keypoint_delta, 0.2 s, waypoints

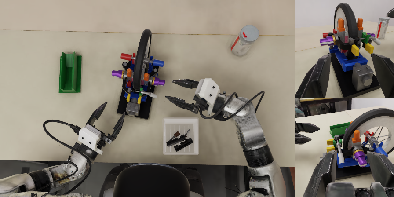R 65 791 221, -91 21 36, 37 2 93, 39. L -87 827 176, 51 0 86, 86 -1 -51, 49. Camera 938, 0 97 25, 100 0 0

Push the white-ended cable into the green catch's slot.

R500497500498498496502497504 L494501499505501495499501501
